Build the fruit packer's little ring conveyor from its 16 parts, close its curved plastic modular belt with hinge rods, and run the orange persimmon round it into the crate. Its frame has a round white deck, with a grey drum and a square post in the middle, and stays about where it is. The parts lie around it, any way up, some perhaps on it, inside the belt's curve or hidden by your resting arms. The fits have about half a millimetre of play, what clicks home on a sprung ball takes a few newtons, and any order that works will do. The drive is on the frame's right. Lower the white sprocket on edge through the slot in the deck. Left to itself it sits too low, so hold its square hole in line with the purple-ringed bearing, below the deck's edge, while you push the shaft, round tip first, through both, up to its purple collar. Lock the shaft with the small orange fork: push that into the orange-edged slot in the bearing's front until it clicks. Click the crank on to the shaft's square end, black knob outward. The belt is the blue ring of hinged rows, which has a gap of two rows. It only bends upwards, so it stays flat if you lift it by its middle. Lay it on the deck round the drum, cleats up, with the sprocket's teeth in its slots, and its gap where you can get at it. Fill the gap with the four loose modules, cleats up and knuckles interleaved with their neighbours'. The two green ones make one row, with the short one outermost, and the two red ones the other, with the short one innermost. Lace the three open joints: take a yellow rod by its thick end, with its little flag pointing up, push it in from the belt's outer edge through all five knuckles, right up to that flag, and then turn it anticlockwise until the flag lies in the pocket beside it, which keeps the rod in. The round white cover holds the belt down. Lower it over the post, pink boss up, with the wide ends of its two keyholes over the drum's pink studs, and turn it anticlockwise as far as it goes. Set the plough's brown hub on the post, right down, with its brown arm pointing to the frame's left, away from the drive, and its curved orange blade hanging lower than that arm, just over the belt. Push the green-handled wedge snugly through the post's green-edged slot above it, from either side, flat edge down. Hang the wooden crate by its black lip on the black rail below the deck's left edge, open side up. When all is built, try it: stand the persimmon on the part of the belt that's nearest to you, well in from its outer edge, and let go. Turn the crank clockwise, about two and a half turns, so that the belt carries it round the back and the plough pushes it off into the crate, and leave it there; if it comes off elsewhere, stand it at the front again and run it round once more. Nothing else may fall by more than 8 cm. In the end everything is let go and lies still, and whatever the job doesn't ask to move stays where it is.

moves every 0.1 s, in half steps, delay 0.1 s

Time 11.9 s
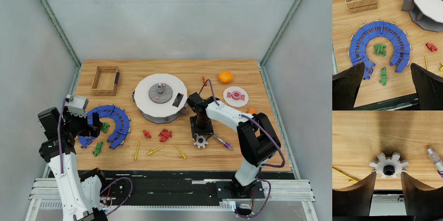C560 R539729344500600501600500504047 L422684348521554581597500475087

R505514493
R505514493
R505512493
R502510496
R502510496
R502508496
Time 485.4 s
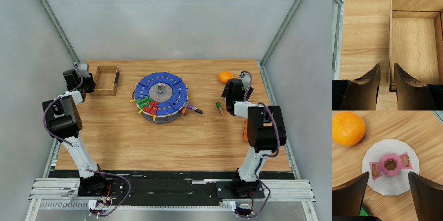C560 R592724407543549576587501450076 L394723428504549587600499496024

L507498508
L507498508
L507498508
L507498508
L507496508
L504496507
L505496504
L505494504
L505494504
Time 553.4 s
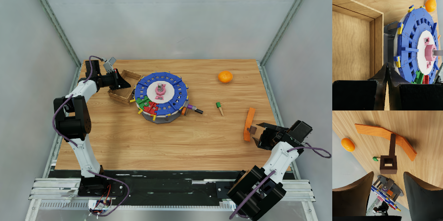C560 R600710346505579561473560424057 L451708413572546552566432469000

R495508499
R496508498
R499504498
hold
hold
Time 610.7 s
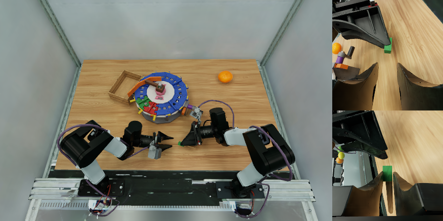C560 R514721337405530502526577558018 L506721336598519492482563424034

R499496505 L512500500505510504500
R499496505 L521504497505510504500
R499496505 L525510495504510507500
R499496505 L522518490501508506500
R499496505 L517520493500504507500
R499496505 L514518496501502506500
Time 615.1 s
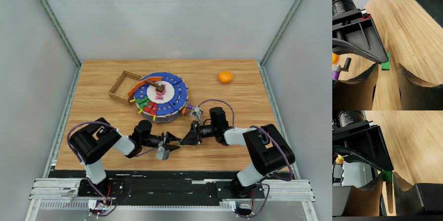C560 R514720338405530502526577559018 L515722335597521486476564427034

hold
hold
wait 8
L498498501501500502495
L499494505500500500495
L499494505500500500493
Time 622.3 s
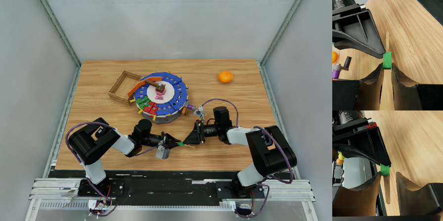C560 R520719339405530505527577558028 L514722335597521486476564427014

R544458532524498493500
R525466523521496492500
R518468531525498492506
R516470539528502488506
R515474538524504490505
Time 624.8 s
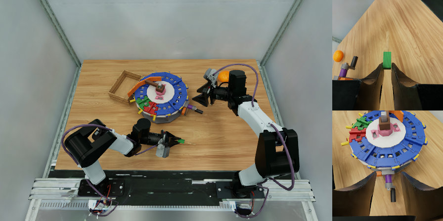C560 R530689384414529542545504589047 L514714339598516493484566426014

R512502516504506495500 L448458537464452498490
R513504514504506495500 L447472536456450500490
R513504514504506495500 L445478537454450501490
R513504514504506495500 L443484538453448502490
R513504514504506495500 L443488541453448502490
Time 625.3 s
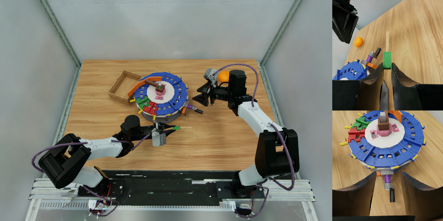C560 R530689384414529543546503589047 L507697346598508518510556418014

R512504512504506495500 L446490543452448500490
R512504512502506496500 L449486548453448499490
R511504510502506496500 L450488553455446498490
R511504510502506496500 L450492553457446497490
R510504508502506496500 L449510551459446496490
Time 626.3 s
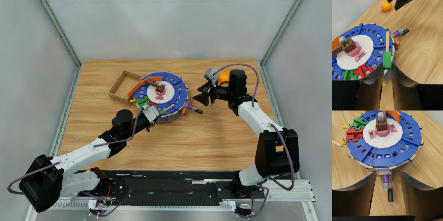C560 R531689385415529544547502588047 L492691361575518564561522423014

R507506508 L449520551469446490490
R506504506 L447524552469446490490
R506502506 L450528550469448490490
R506502506 L454534543470452492490
R506502506 L458534536474458495490
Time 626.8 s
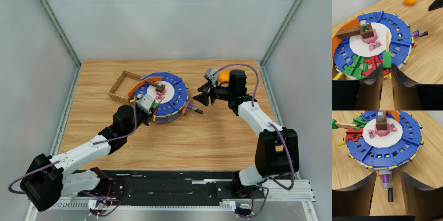C560 R531690385415529544547502588047 L485691369556523579580507441014

R506502506 L470528532479468496490
R506502506 L479524531483476498490
R506502506 L487522529486480499490
R505502504 L490520527488484500490
L492520526490486499490
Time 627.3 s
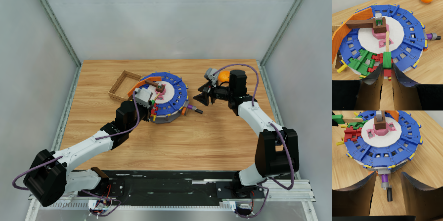C560 R532690386416530545547501588047 L483692374546528584587501451014

L491518524490488499490
L491518519493488500490
L492516514493492500490
L493516509496492500490
L495514507496494500490
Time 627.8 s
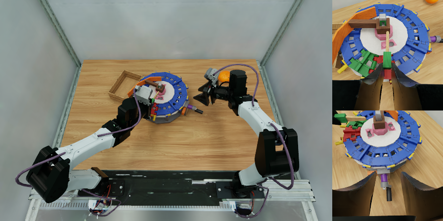C560 R532690386416530545548501588047 L482693376544530585589500454014

L493514509496494500490
L495514507496494500490
L495514507496494500490
L495514507496494500490
L495514507496494500490
L495514507494496501490
L497512506496496500490
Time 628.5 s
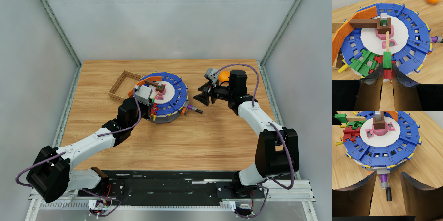C560 R532690386416530545548501588047 L482694376543531585589500455014

L497508506
L498504504
L498504504
L498504504
L498504504
L498504504
L498504504
L498502504
L498502504
hold
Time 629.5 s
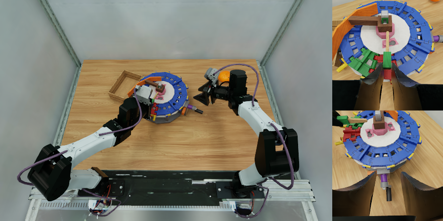C560 R532690386416530545548501588047 L482695377542532585590499456014

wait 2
L501496506501496502490
L503494512499494503490
L505492516499492503490
L505496509499494503490
L503504501
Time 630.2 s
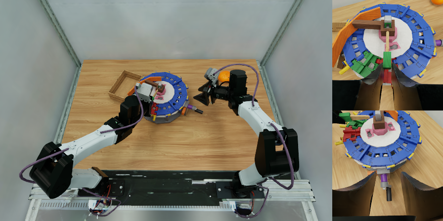C560 R532690386416530545548501588047 L482693380539531587591500459014

L500508496
L503508494
L503508494
L505508493
L505508493
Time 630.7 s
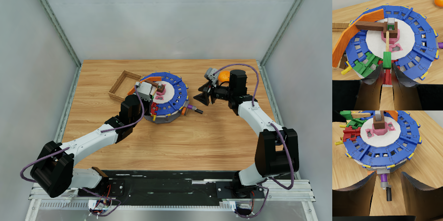C560 R532690386416530545548501588047 L481693380537531588592500461014

L505508493
L505508493
L505508493
L505508493
L506508494
L504506495
L501504497
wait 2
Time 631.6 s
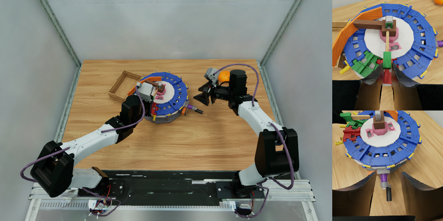C560 R532690386416530545548501588047 L482694379537532587592501460014

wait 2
L505500501
L510500506
L511500507
L509498507
L503494505
L502492503
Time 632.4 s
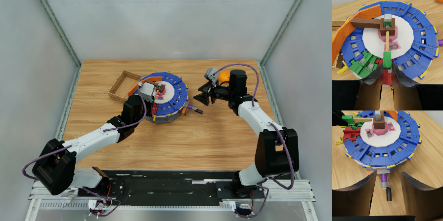C560 R532690386416530545548501588047 L483695380537534586592501460014

L502490503
L502492503
L502490503
L502492503
L502492503
L502492503
L502492503
L502492503
L502490503
L502492503
L502492503
L501494502
L501494502
L501494502
L501494502
L501494502
L501496502
L501496502
L501496502
L501496502
L501496502
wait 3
L504498507
L504496511
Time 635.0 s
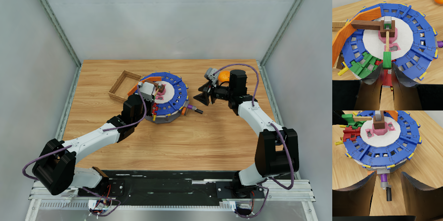C560 R532690386416530545548501588047 L483694380537532587592501460014

L504498511
L504502511
L507504512
L507504512
L503504510
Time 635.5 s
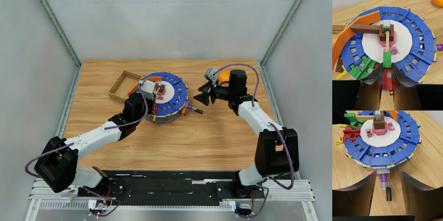C560 R532690386416530545548501588047 L485694382538532587592501460014

L500502504
L500500500
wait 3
L501500502
L503500505
L504502511
L505502516
L506502522
L509504527
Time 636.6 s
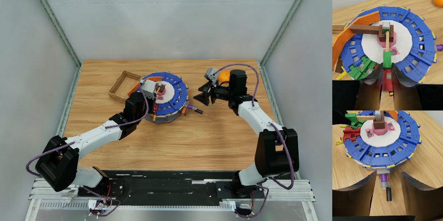C560 R532690386416530545548501588047 L485693382537533587592501460014

L500500500
L500500500500500500490
L499498498
hold
L497500499
L495500499
L494500497
L489502497
L489502497
L489502497
L489502497
L489502497
L489502497
L489502497
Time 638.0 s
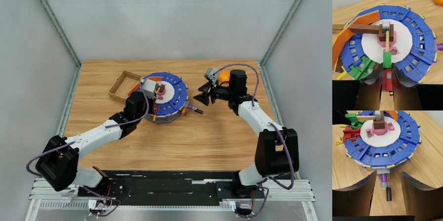C560 R532690386416530545548501588047 L484694383537534586592501460014

L491502496
L498504492
L500506493
L501508495
L501510495
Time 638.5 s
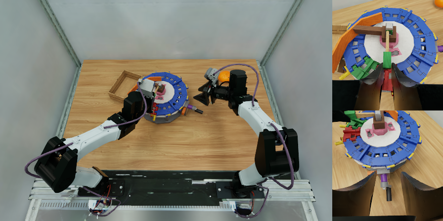C560 R532690386416530545548501588047 L483693383537532587592500461014

L500510493
L500510493
L500512493
L500510493
L500510493
L500510493
L500510493
L500510493
L500510493
L500510493
L501510495
L501508495
L502506496
L502506496
L504508495
L507512496
L505512497
L503510498
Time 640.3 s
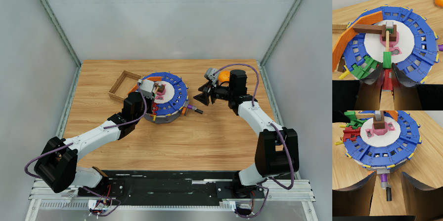C560 R532690386416530545548501588047 L483693382537533587592501461014

L504508500
L504508500
L504508500
L504508500
L504508500
L504508500
L504508500
L504508500
L503508501
L501508502
L500508500
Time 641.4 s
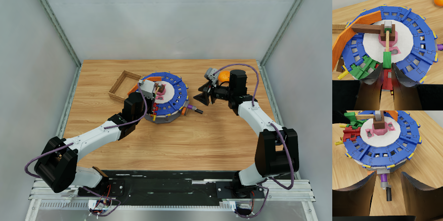C560 R532690386416530545548501588047 L484694382537533587592501460014

L500506500
L500506500
L500506500
L500506500
L500506500
L500506500
L500506500
L500506500
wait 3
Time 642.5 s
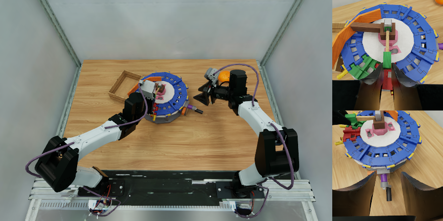C560 R532690386416530545548501588047 L484695382537534587592501460014

hold
L501500502
L502498503
L501498506
L502498508
L503498510
L504496511
L504496514
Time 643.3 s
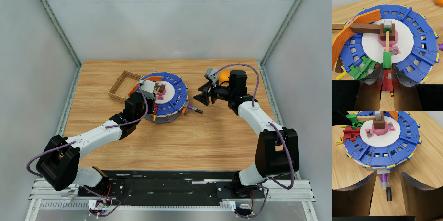C560 R532690386416530545548501588047 L484695383537533587592501460014

L504496514
L504496514
L504496514
L504494511
L503494510
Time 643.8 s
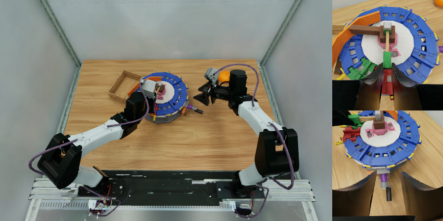C560 R532690386416530545548501588047 L485695384537532587592501461014

L502496508
L501496506
L501494506
L501496506
L501494506
L501494506
L501496506
L501496506
L501496506
L501496506
L501494506
L503496505
L501496502
hold
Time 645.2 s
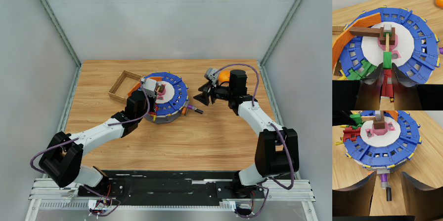C560 R532690386416530545548501588047 L485695385537533587592501461014

hold
hold
hold
hold
hold
hold
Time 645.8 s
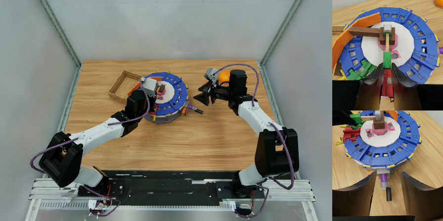C560 R532690386416530545548501588047 L485695385537534587592501461014

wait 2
L501498502
L503498505
L505498509
L506498515
L508498518
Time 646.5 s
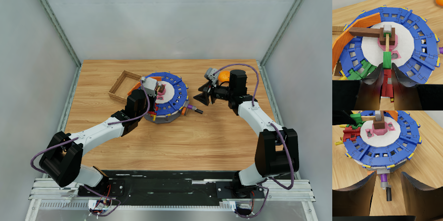C560 R532690386416530545548501588047 L485695386537534586592501460014

L508498518
L508498518
L508498518
L508498518
L508498518
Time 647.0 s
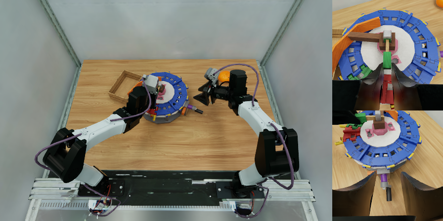C560 R532690386416530545548501588047 L487695389537534586592501460014

L508498518
L508498518
L506498515
L505498513
L505498513
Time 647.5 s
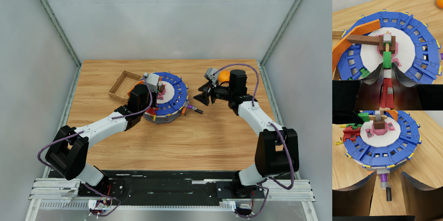C560 R532690386416530545548501588047 L487695391537535586592501460014

L505498513
L505498513
L505496513
L505498513
L507498512
L504498507503500498514
L501498502503500498514
L500498500503500498513
L498494501
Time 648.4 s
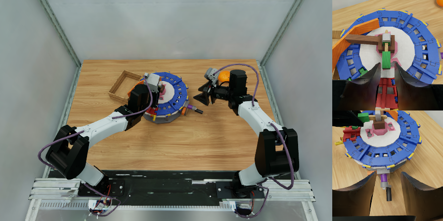C560 R532690386416530545548501588047 L488695390538536585591501459026

L497494502505498497500
L497494502505498497500
L497494502505496497500
L495494503505496497500
L495494503505496497500
L495494503505496497500
L495494503505496497500
L495494503505496497500
L495496503503496498500
L494498501
L495502499
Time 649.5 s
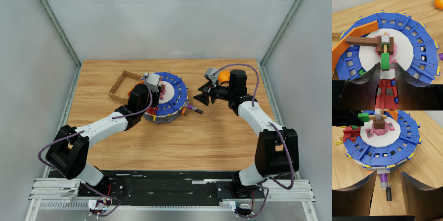C560 R532690386416530545548501588047 L488694391539534586591500459026

L495502499
L495502499
L495504499
L495504499
L495502499
L495504499
L495504499
L495504499
L495504499
L495504499
L495504499
L496502498
hold
L497496499
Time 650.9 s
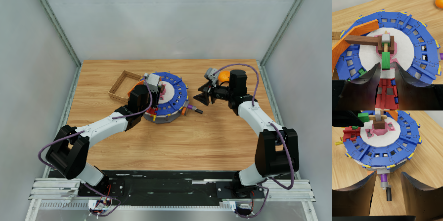C560 R532690386416530545548501588047 L488695391538534586591501459026

hold
R507504508499508498505 L497494495
R514508515499516498505 L495488491
R528518532496530498507 L489472477
R539528547495544499500 L485456462
R546536552491550501505 L463452448
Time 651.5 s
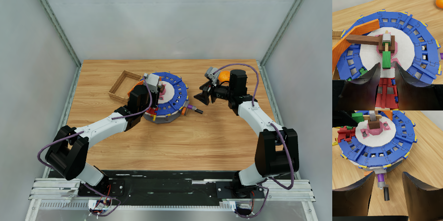C560 R534691389421531552555500583054 L487693389538533586592501460026

R550540554491552501500 L443462438497498502500
R544534548492546502500 L440484440491498505500
R543530546494544501500 L433504442485496506500
R542528545494544501500 L425516447482496508500
R542528545494544501500 L421524444480496509500
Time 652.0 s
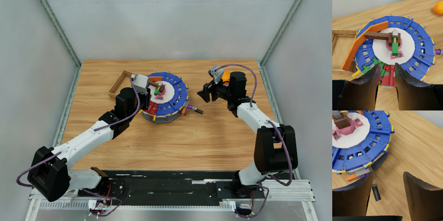C560 R541696397437534569574503567057 L475684381535531588593500463026

R541532543495544503507 L422522441479498508500
R541532543495544503507 L425520439481500507500
R539530542495544503505 L430522439481502507500
R539528542495544503500 L429526437479502508500
R539524542497544502500 L430526436479504508500
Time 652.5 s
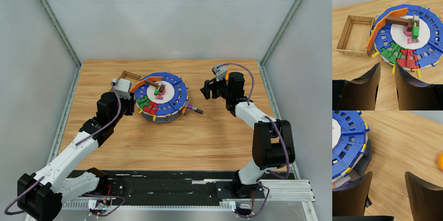C560 R549702405455539580588505547063 L459682372529536589595499470026

R538518545498544501500 L430526436477506509500
R537512548501544502507 L432528435477506509500
R536504553503544501507 L434528434477506509500
R534496554505542501505 L440528433476508507500
R535494556505544501500 L440526433478508506500
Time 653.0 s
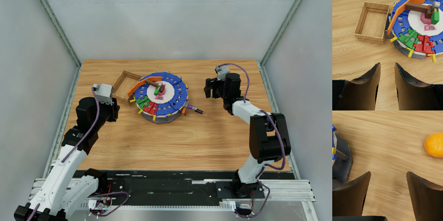C560 R556709411475544586597505525069 L441682364523541588597500475026

R534496554505544501500 L440522433477510504500
R533498553505544501500 L447516436479512503500
R534502550505544501506 L449510437480514502500
R535502549504544502506 L454498437484516500500
R536502546504544502505 L459492438487518501500
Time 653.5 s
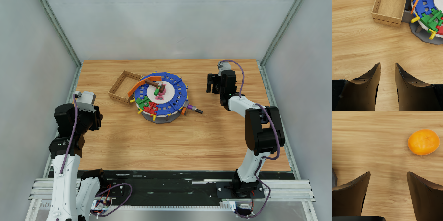C560 R563713419496546589600504503075 L423685354515551585598501482026

R541506550503550501500 L487490454490520499500
R546516552500554500500 L520494470494524497500
R550524554496560500506 L537496483494524494500
R555530551494562501506 L532496488497520495500
R542520529496548500505 L525494492497516495500
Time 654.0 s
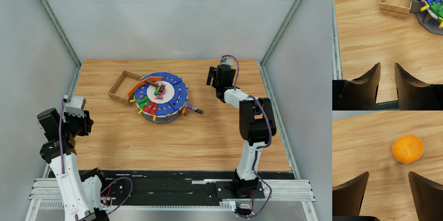C560 R571716430521547586597503475081 L419685349516553583598502480026

R539520523497546499500 L522492494499512494500
R536518518497544499500 L522492494499510494500
R534514526497542499500 L522492494499510494500
R525512515497534499500 L520492495497510495500
R522512506496530498506 L518494494496510493500
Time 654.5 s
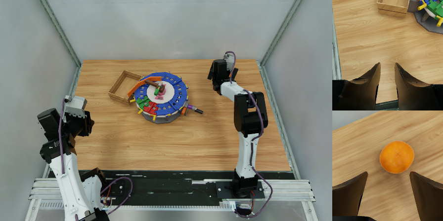C560 R577720436539549578589503455081 L419685349517553583598502478026

R521510504496528498506 L519494493496510493500
R519510509499526498505 L519492493497510495500
R517510509499524498500 L519490493499508494500
R516512504499522498500 L518490494499508494500
R516508504499522498500 L519490496499508494500
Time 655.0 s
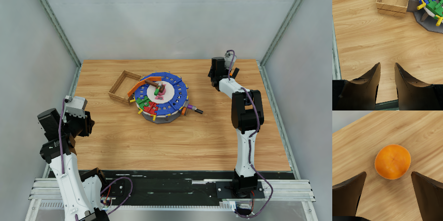C560 R579722438547550573584502445087 L420685349518553583597502477026

R516506507499522498500 L519492496497508495500
R512504505498520497500 L519492496497508495500
R509504499498516497500 L518490494497508495500
R508504493498512497500 L516490495499508494500
R505502493501510497500 L516490495499508494500
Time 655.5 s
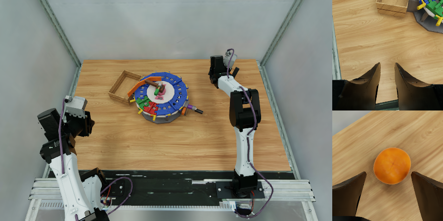C560 R581723440551551569580501440087 L420685349518553583597502477026

R502500496501508497500 L518490494499508494500
R502498496502508496500 L518490494497508495500
R502498496502508496500 L518490494497508495500
R502500496502508496500 L518492494497508495500
R502500496502508496500 L516490495499508494500
R502500496502508496500 L516490495500508496500
R502500496502508496500 L516490495497508495500
R502500496501508497500 L516490495497508495500
R503500498501506497500 L516490495497508495500
L518488494500508496500
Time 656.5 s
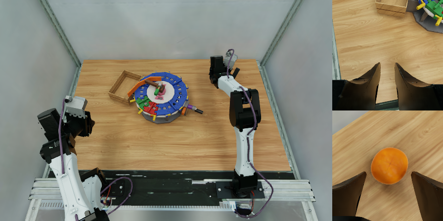C560 R582723439553550568579500438087 L420685349519553583597502477026

L518488494500508496500
L516488495500508496500
L517492497497508495500
L517492497497508495500
L516490495497508495500
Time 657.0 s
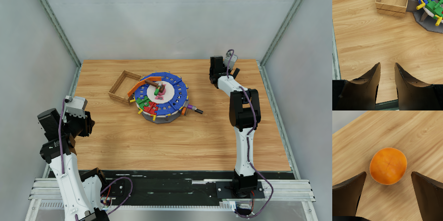C560 R582723439554550567578500438087 L420685349519553583597502477026

L516490495500508496500
L516488495500508496500
L516488495500508496500
L517490497497508495500
L516490495497508495500
L516490495500508496500
L516488495500508496500
R504504502501502502500 L516488495500508496500
R507508505 L517492497497508495500
R513516511 L516490495497508495500
